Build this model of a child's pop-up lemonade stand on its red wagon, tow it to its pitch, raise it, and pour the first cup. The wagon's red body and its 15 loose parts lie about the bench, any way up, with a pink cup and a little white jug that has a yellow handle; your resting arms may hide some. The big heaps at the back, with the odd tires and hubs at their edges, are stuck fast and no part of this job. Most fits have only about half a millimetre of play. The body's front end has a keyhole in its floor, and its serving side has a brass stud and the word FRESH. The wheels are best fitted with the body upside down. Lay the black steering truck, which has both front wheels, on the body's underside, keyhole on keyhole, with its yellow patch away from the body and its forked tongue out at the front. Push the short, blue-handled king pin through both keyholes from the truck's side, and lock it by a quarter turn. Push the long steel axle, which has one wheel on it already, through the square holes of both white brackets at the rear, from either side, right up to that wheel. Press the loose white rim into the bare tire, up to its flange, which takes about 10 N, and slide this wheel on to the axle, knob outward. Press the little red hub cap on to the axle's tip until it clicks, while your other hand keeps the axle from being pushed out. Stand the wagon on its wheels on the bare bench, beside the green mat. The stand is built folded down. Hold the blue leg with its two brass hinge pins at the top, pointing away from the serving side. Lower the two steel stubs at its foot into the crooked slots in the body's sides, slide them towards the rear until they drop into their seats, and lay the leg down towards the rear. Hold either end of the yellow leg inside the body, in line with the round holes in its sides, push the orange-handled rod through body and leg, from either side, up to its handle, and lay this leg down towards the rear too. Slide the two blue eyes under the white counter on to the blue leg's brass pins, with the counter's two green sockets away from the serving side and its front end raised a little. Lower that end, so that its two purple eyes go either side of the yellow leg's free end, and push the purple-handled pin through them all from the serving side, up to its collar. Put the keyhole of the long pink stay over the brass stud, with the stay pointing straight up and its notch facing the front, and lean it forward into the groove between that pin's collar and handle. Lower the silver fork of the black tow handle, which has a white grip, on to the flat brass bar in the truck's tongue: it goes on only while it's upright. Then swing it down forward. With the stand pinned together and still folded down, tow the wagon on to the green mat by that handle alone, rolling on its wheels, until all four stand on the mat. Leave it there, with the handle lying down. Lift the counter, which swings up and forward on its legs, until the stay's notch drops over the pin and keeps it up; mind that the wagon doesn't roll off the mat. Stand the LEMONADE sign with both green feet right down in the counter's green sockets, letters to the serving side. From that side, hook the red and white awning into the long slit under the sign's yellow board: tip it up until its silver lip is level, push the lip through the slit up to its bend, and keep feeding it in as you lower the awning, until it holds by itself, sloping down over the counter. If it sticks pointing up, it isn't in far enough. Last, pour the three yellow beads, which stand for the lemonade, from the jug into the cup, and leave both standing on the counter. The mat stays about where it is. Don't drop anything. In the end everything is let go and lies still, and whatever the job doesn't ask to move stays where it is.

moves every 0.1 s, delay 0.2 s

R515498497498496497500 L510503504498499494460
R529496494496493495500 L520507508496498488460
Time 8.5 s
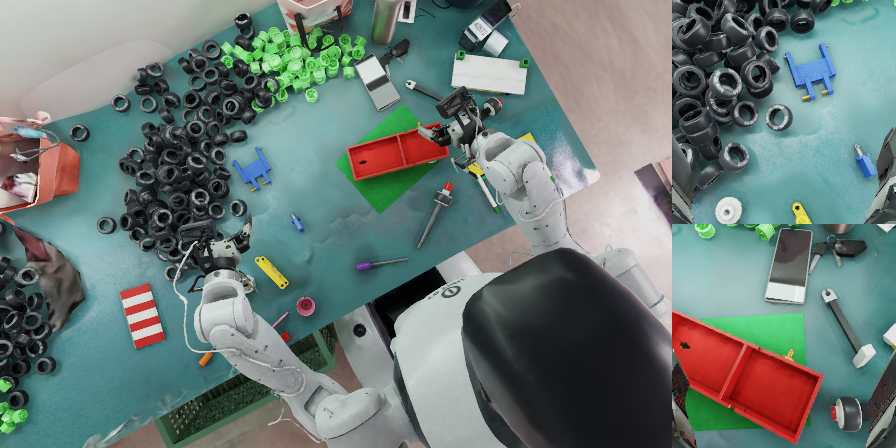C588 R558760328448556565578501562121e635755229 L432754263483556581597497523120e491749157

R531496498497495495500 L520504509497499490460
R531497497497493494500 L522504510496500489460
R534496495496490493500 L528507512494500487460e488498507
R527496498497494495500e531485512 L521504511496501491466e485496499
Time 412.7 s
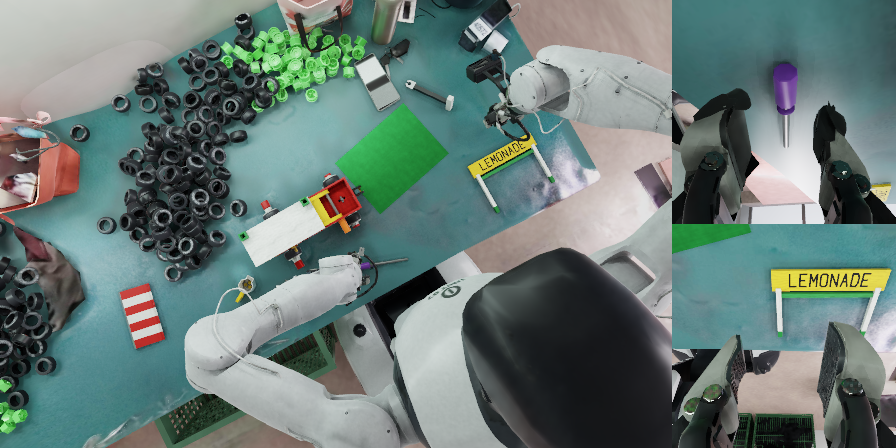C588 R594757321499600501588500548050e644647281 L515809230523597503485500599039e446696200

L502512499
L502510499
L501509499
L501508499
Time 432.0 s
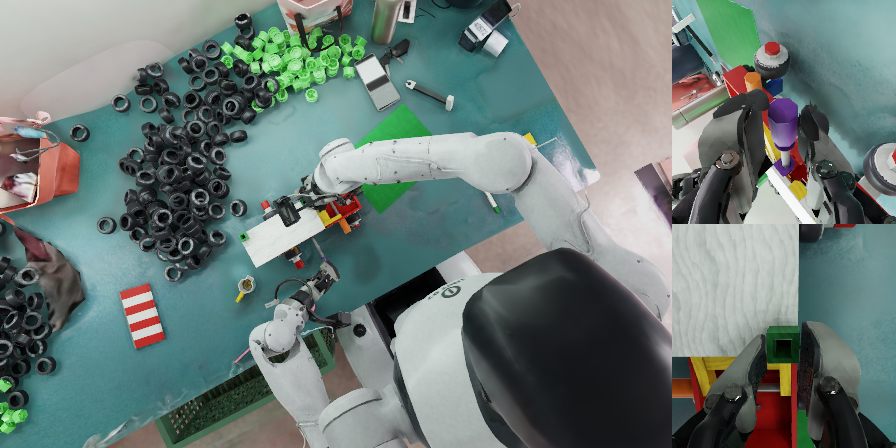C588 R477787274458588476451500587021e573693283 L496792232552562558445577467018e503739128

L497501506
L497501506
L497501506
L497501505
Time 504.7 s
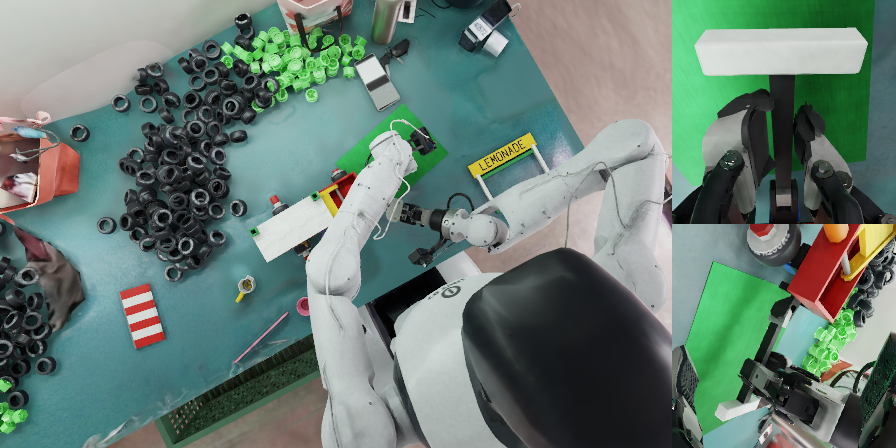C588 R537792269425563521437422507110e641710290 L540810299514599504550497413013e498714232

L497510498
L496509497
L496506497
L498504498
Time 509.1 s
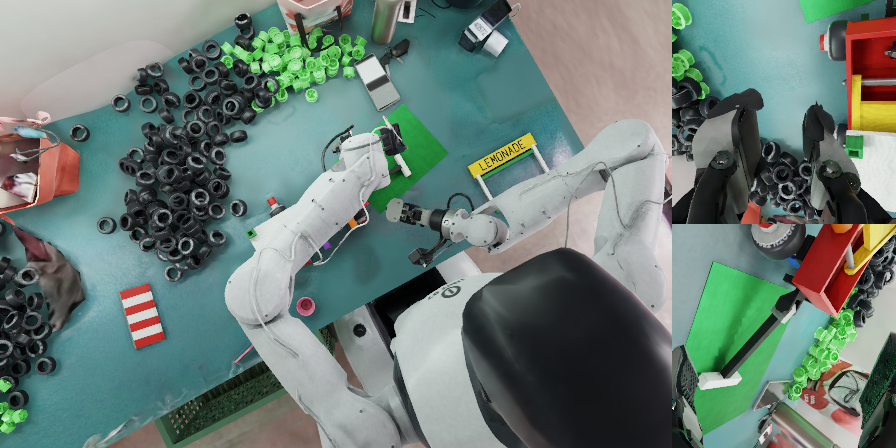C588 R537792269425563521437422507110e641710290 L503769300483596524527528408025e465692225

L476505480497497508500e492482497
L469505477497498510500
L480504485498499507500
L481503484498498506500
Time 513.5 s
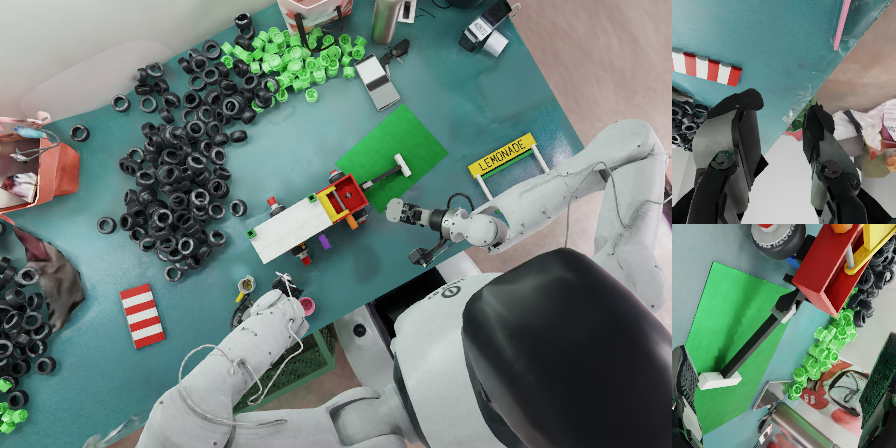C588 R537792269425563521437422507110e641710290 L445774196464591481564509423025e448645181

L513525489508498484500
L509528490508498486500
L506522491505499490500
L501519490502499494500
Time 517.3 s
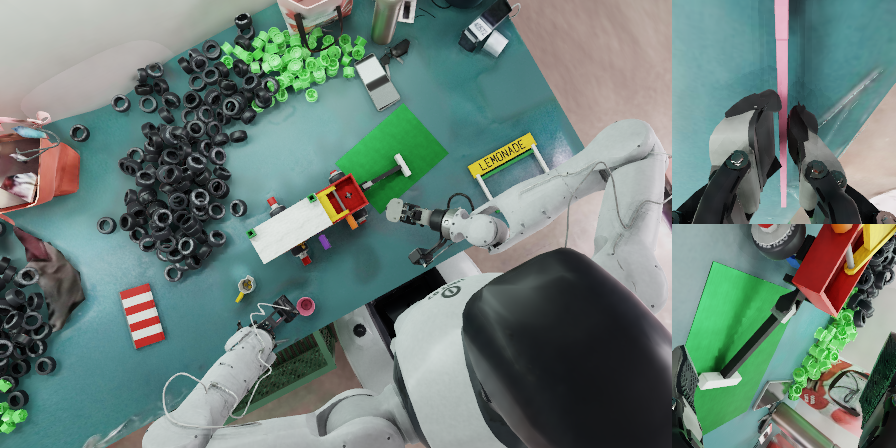C588 R537792269425563521437422507110e641710290 L450815186499600499568499426005e438674164

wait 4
L501482505501501500496
L502464509
L506462530506504500496
L509467547511508500496
L510474545510509499496
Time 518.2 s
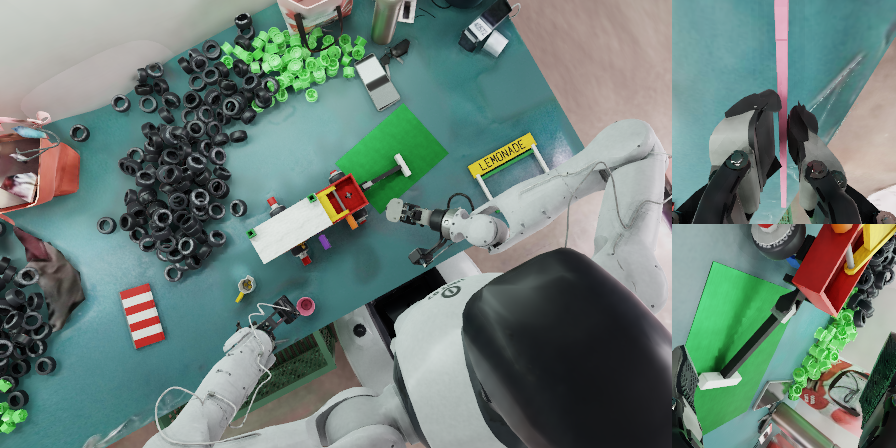C588 R537792269425563521437422507110e641710290 L451804190500600501566501425005e439669161

L509480536507507499496
L508483534507506500496
L506488523505504500496
L506487522505505499496
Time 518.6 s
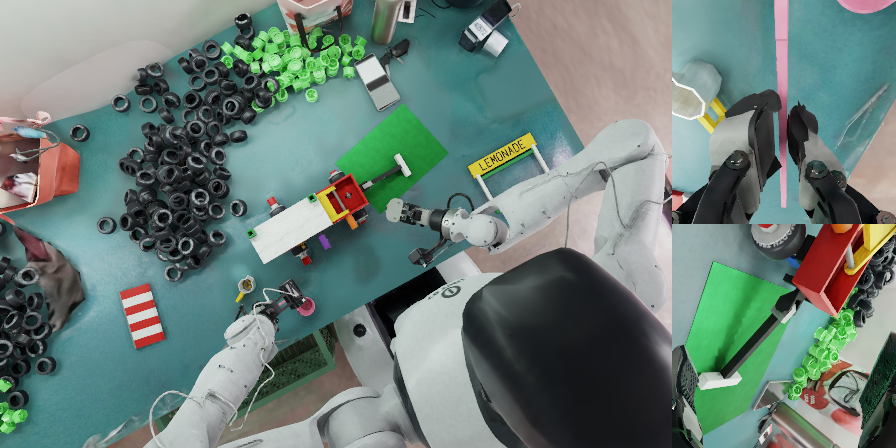C588 R537792269425563521437422507110e641710290 L455796205501599512558509419005e440663162

L508484528506506499496
L509481533507506500496
L507487522505504500496e501498498
L511481527506506499496e501497497
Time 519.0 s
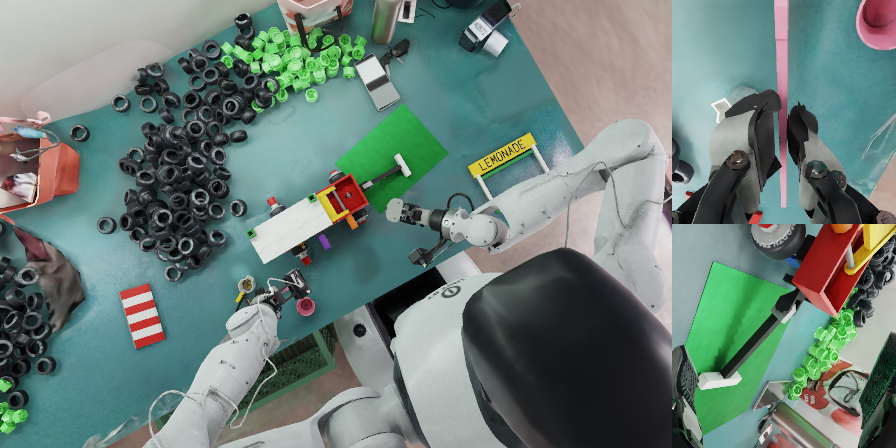C588 R537792269425563521437422507110e641710290 L458789217503598520551516416005e440661163

L517472538509508499496
L520466548512510499496
L521466546512510499496
L521464543511510499496
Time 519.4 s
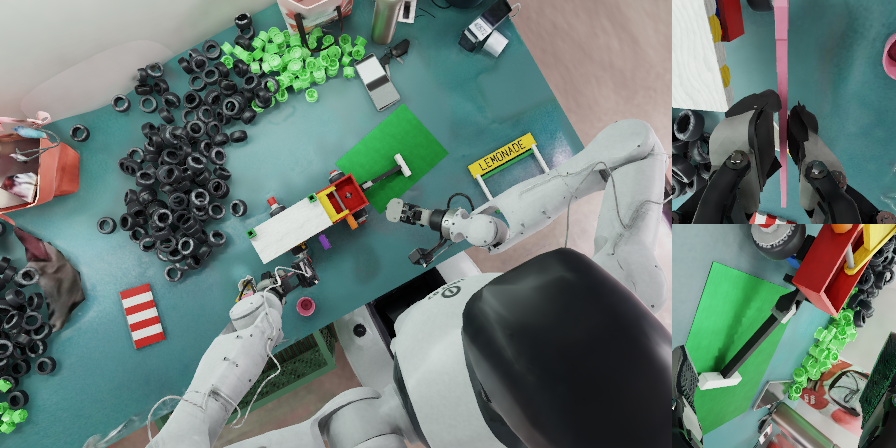C588 R537792269425563521437422507110e641710290 L465780230508595531543525413005e441658163

L523463541511510499496
L524462540512510499496
L526461538512510499496
L526460537511509499496
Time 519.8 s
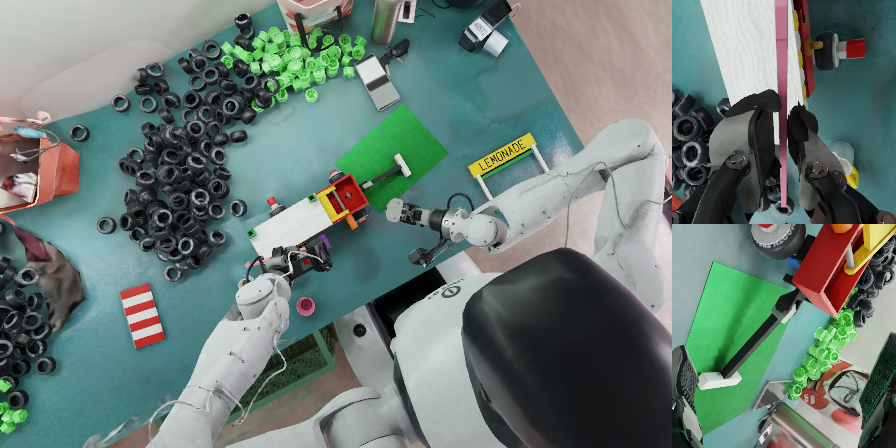C588 R537792269425563521437422507110e641710290 L474765247514589544531538413005e442655165

L527459536511509498496e501498502
L527458534512509498496e500500500
L528458532512508498496
L529457530512508498496
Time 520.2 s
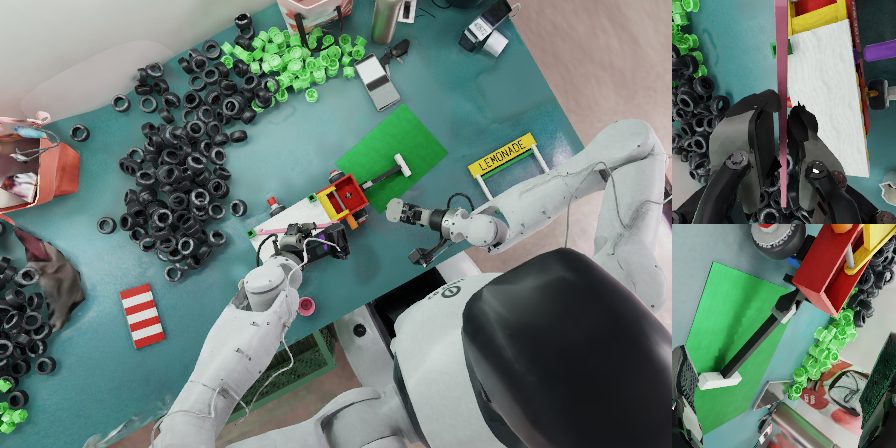C588 R537792269425563521437422507110e641710290 L485749261523580555521551417005e443652167

L528456529513508497496
L527455528513507497496e500499503
L526454527512506497496
L525452525512506496496
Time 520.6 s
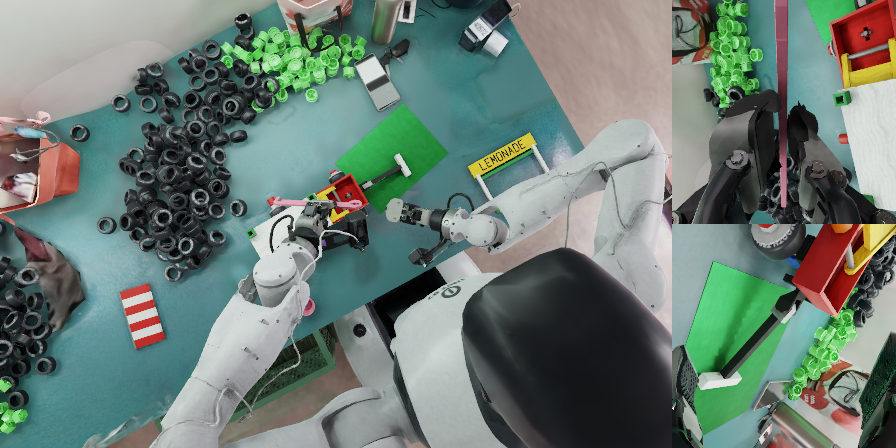C588 R537792269425563521437422507110e641710290 L497731273533569565515564425005e444650169

L524451524513506496496
L523450525514505496496
L523451525515504495496e498504508
L521455525516503494496e496508510
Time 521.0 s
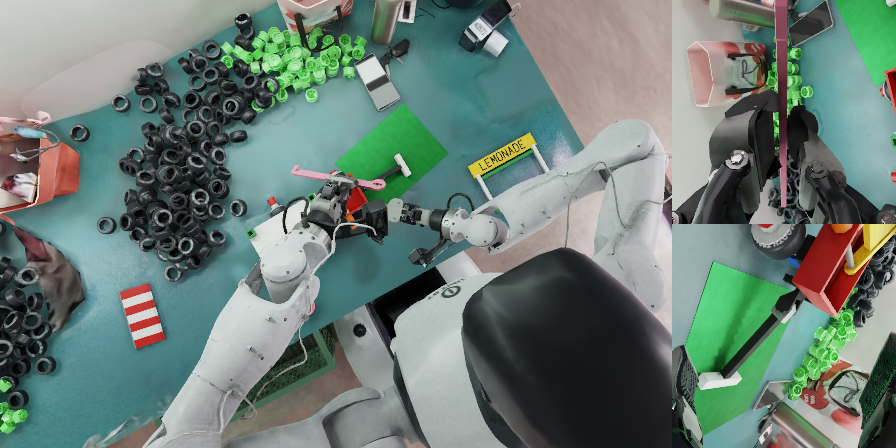C588 R537792269425563521437422507110e641710290 L508711283542554573514576436005e445649172

L519459525517503493496
L512463522518501494496
L505465520518499494496
L493468517517497495496
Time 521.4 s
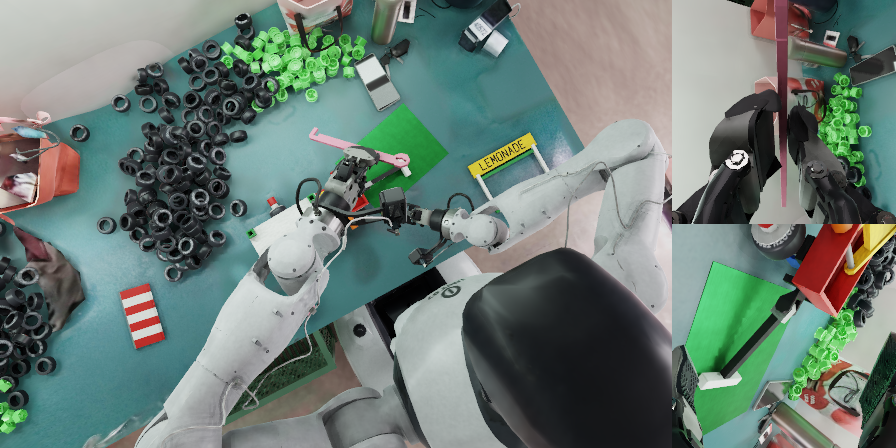C588 R537792269425563521437422507110e641710290 L516693292549529582520588457005e444651176

L483471515517495496496e494515500
L487484509510496497496e494513499
L495497503
hold
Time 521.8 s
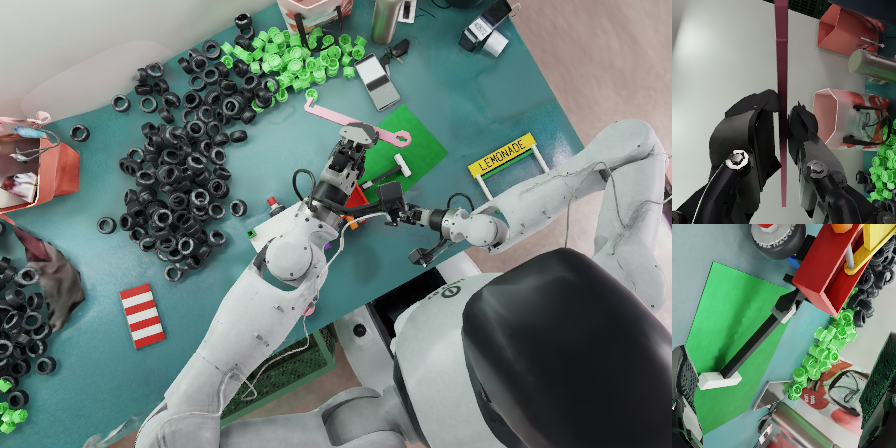C588 R537792269425563521437422507110e641710290 L512682298546508589527594478005e443653177

hold
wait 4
L484499501505496500496
L468499501510492500496
L471505500507493499496
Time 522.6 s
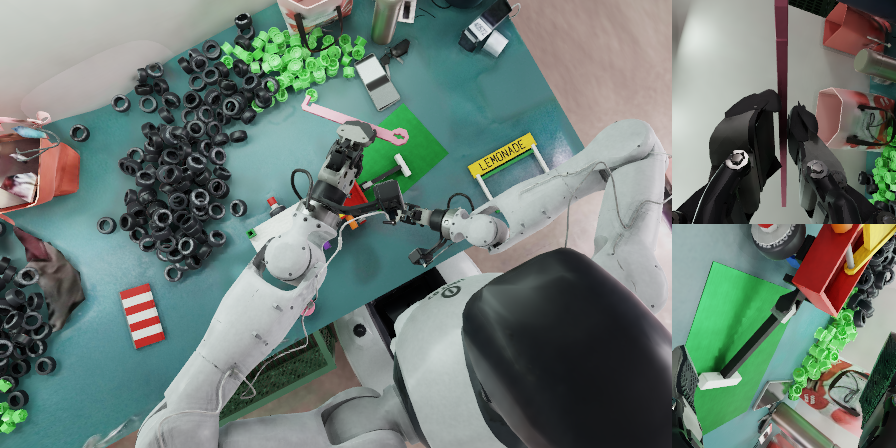C588 R537792269425563521437422507110e641710290 L510681298544504590527595483005e442656176

L477516497503495500496
L477523494503495501496
L473528493502494501496
L483521495501496500496e496514494
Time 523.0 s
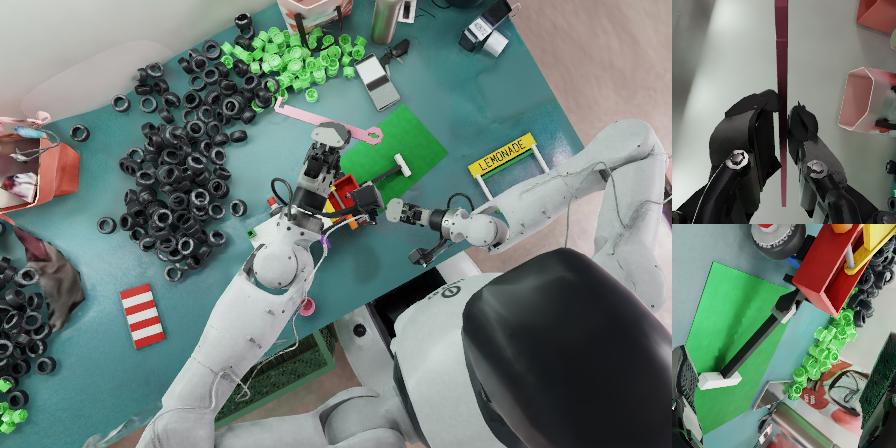C588 R537792269425563521437422507110e641710290 L498685298535495593527596495005e440660173

L484521494500496500496e496515493
L481524492500495501496
L477530491500495502496
L486521493500497501496
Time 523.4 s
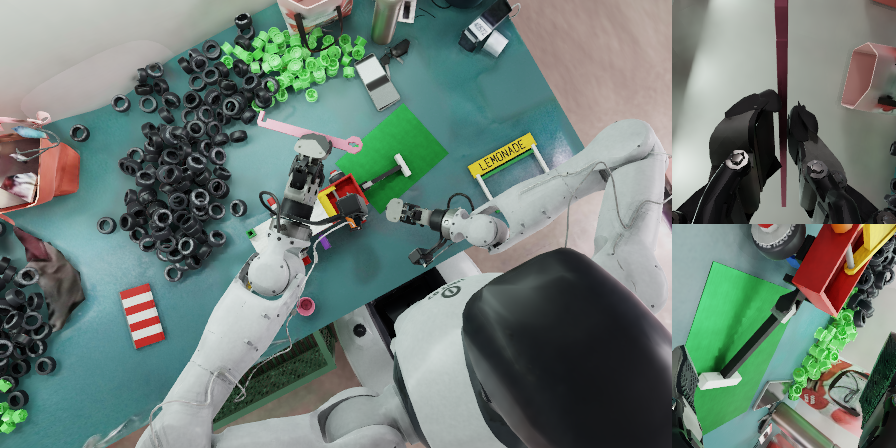C588 R537792269425563521437422507110e641710290 L491694295529494596526597498005e439665170

L485522492499496501496
L483525489499496502496
L480532487498496501496
L486521492499497501496
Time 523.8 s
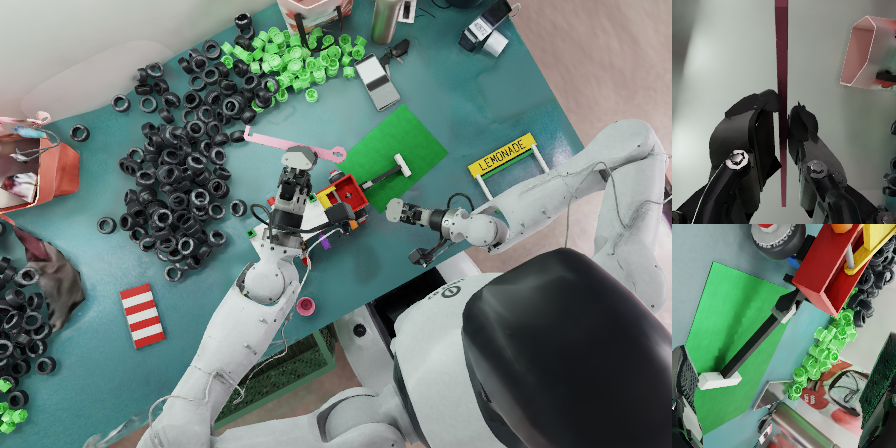C588 R537792269425563521437422507110e641710290 L484703291524494597523597500005e438669167

L487522491498497501496e499512490
L485526487498497502496e499514487
L481532485497495502496
L488521490498497501496
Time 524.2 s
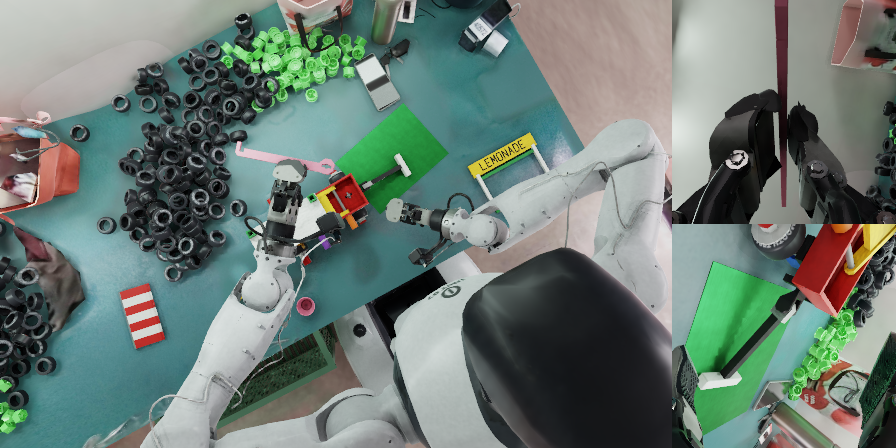C588 R537792269425563521437422507110e641710290 L478712287520496598521598500005e438672164

L489522489497498501496
L486526485498497502496
L484532482497496502496
L490522488497498501496
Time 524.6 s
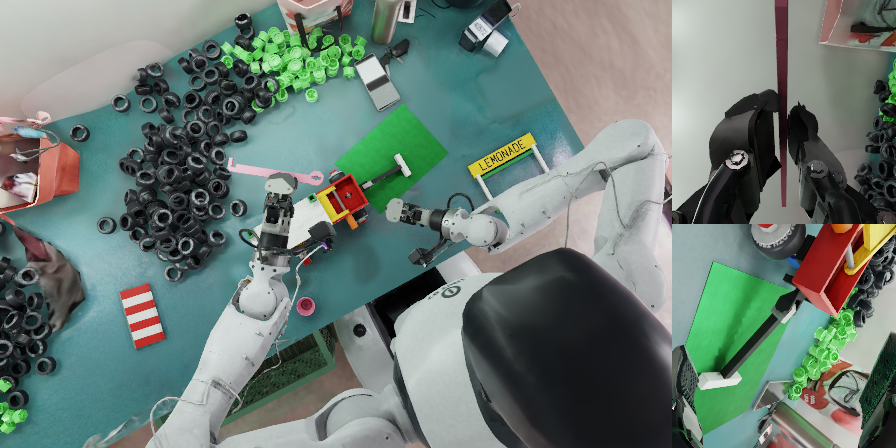C588 R537792269425563521437422507110e641710290 L473722282516499599518598498005e438675160

L491521488497498501496e502509488
L489525483497498502496e502511486
L486532480495497502496
L491521487497498501496
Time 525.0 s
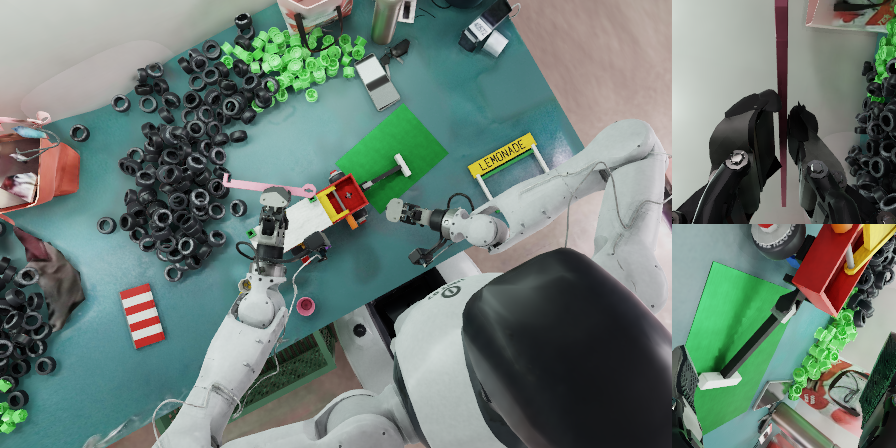C588 R537792269425563521437422507110e641710290 L468731276513503599516599495005e438678156

L492521486497498501496
L491526482496498502496
L488531478495497502496
L492520485497498501496
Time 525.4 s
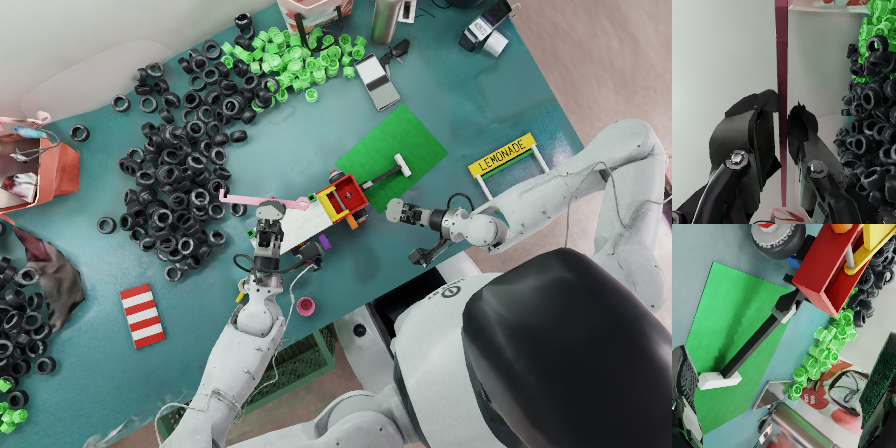C588 R537792269425563521437422507110e641710290 L465741269510508599513599491005e439680153

L493521484497499501496
L493525480496499502496e503507489
L491531475494498502496e504507487
L493520483496498501496
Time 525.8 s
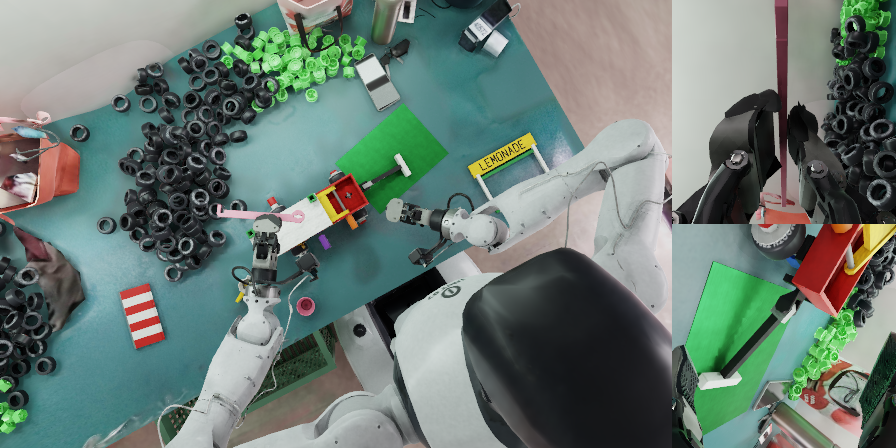C588 R537792269425563521437422507110e641710290 L462750262508512599511599487005e440682151

L495519483496499501496
L494523479496500502496
L493528474495499502496
L495519482496499501496
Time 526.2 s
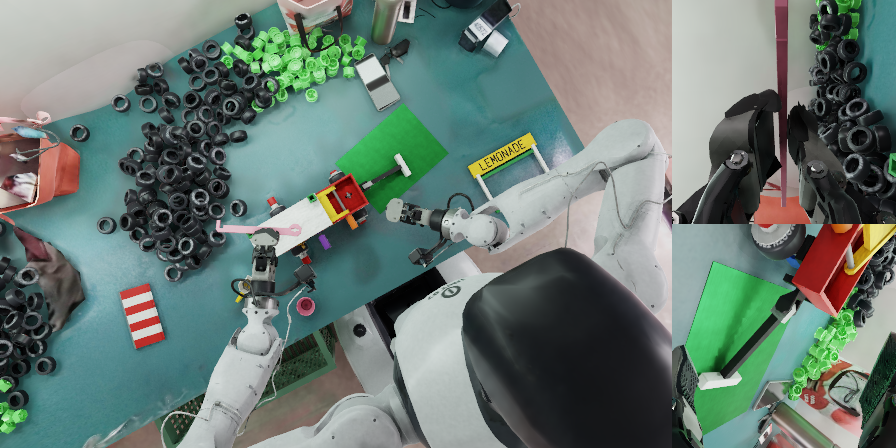C588 R537792269425563521437422507110e641710290 L459758255506518598509598482005e441683148

L496519481496499501496
L496523477495499502496
L494528472493499502496
L496518481496500501496
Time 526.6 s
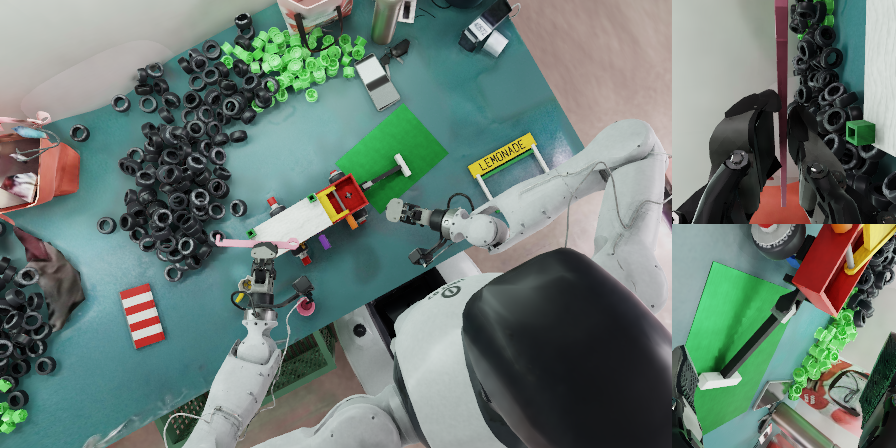C588 R537792269425563521437422507110e641710290 L457767246504523597507597476005e441684146

L497518481496500501496
L497522476495499501496e502505494
L496526471494499501496e502506495
L497518480496499501496
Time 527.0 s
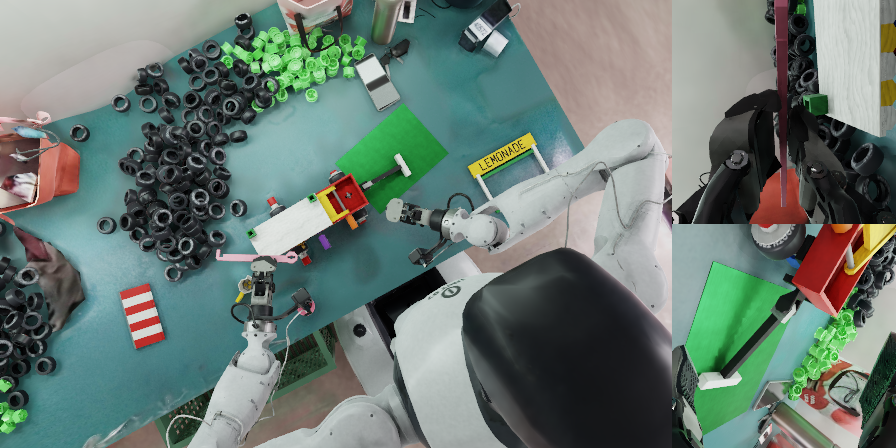C588 R537792269425563521437422507110e641710290 L456775238504530595505595470005e442684145

L498517479496500501496
L500519473495501501496
L499523467493501501496
L499515478495500501496
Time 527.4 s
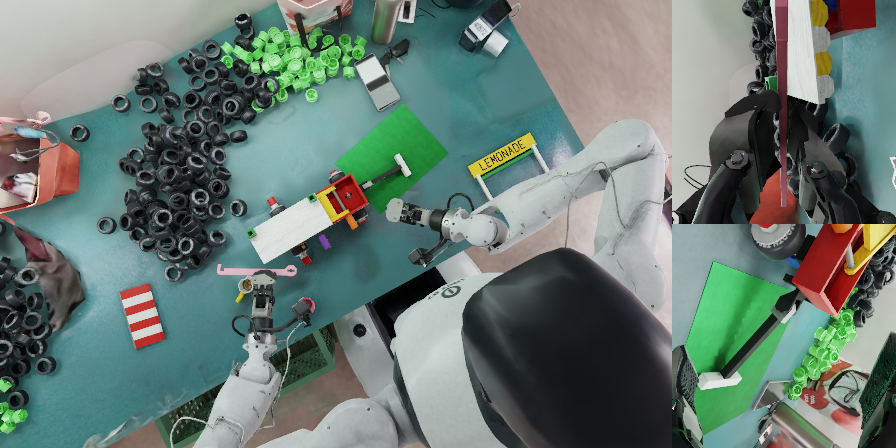C588 R537792269425563521437422507110e641710290 L455782228503535594503594465005e442685144

L499514478495500501496
L500518473494501501496
L499521467493501501496
L499514478496500500496
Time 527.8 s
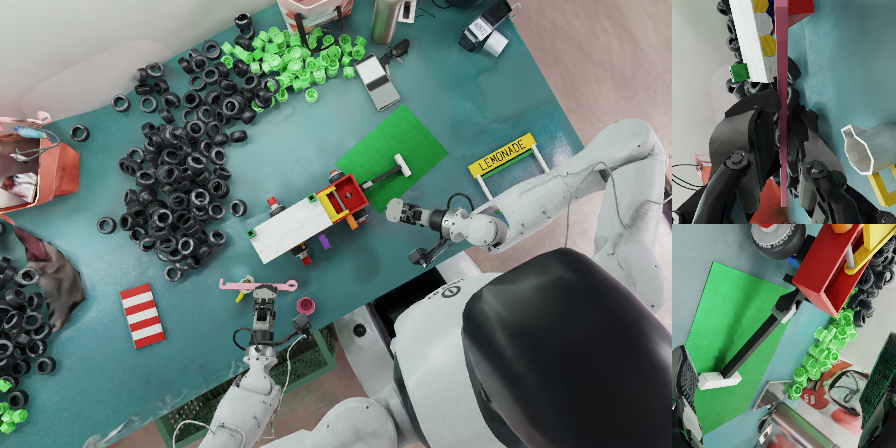C588 R537792269425563521437422507110e641710290 L454789218503542591502591458005e443686143

L500514477496500500496
L501518472494501501496e502504495
L501521466493501501496e503504494
L500513477495500501496
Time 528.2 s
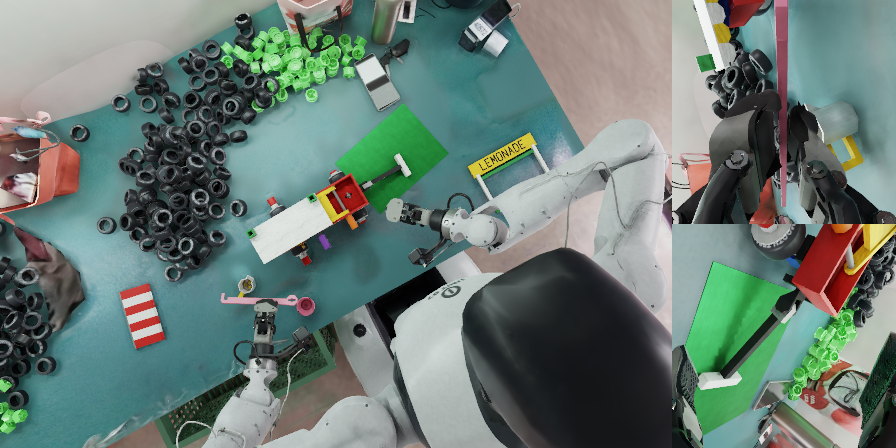C588 R537792269425563521437422507110e641710290 L454795208503548588500588452005e443687143

L501515477495500500496
L500516477496500500496
L500518475495501501496
L501514480495501501496
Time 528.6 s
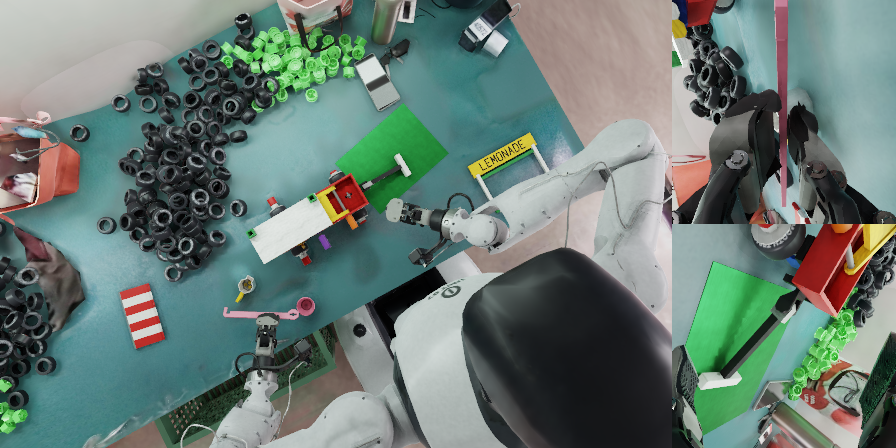C588 R537792269425563521437422507110e641710290 L454801198503554584500584446005e443688142

L501510486497500500496
L501510491
L501511494498501500496
L501511495e502507499
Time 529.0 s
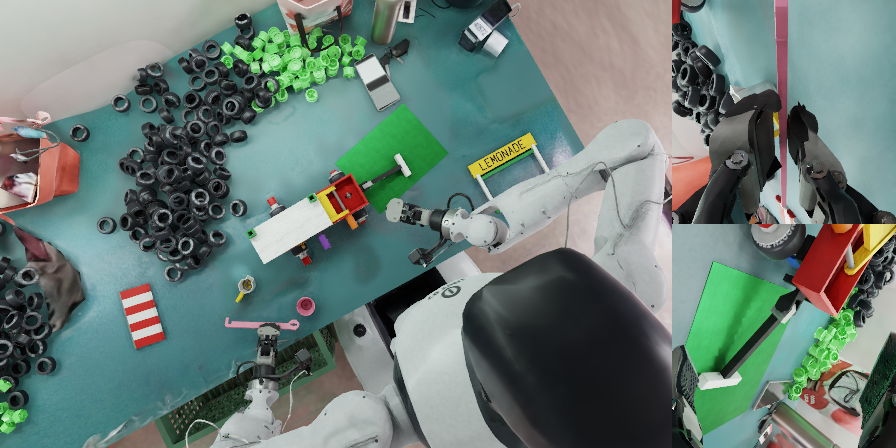C588 R537792269425563521437422507110e641710290 L454806192502557582499582443005e443691143

L501509496e502507498
L500508496
L501508496
L500508497
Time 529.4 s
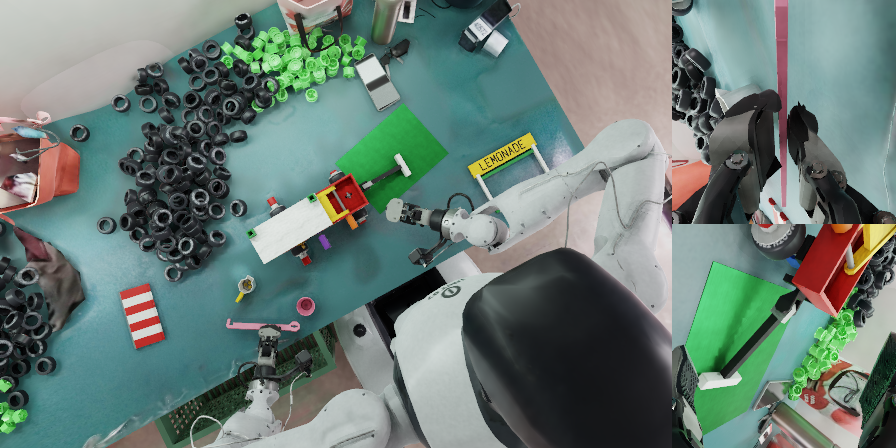C588 R537792269425563521437422507110e641710290 L454809190503558581498581442005e443694144

L501506497
L500503499
hold
hold
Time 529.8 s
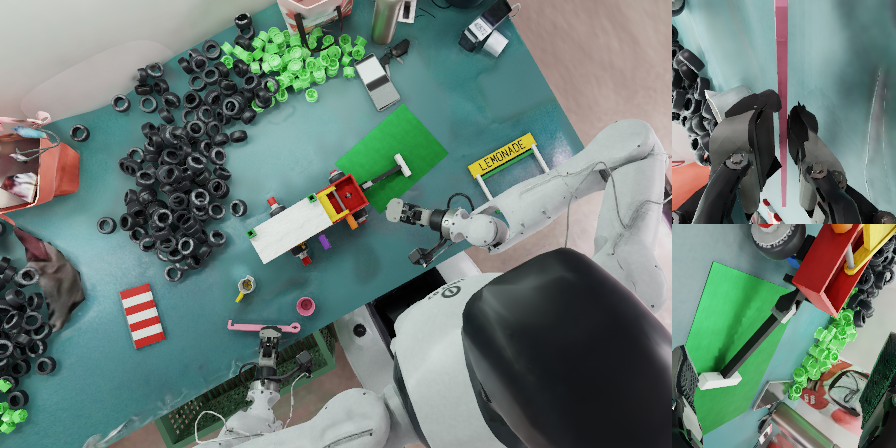C588 R537792269425563521437422507110e641710290 L454811189503558581498581442005e443696145

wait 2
L501504500499499500496
L501506500
L501506500
L500506499
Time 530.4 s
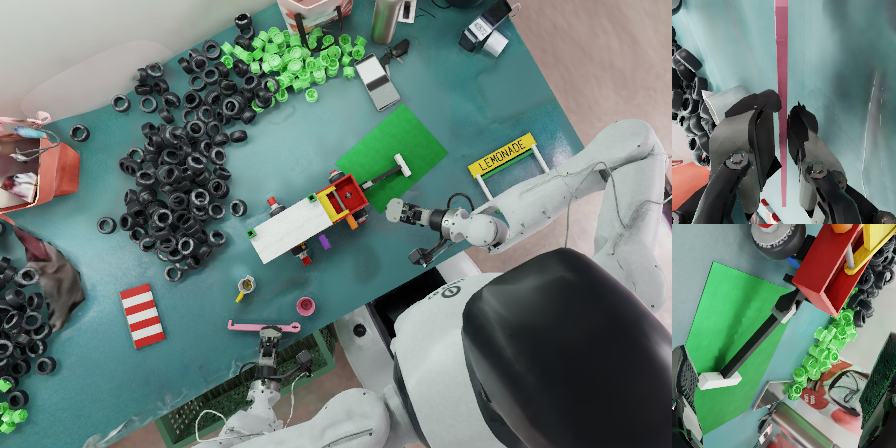C588 R537792269425563521437422507110e641710290 L454813190503559581499581441005e443697145

L500507499
L500505500
hold
hold
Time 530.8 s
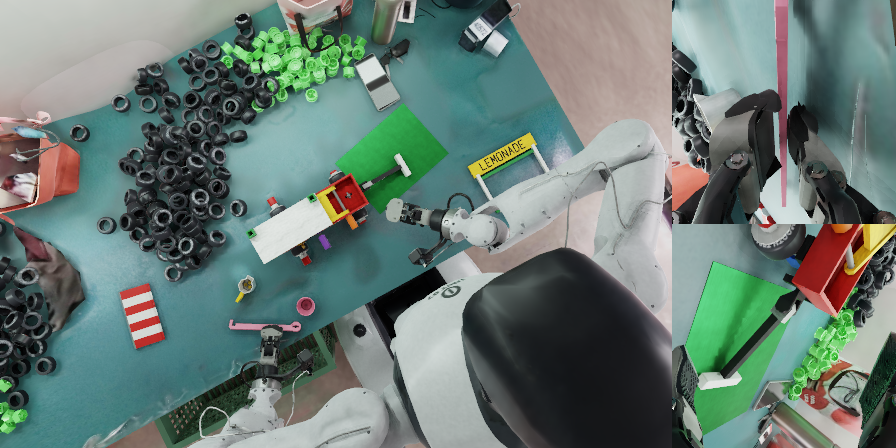C588 R537792269425563521437422507110e641710290 L454815190502559581499581441005e444699146

hold
hold
L500500500
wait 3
L500500500500500500514
L500500500500500500514
L500499500500500500511
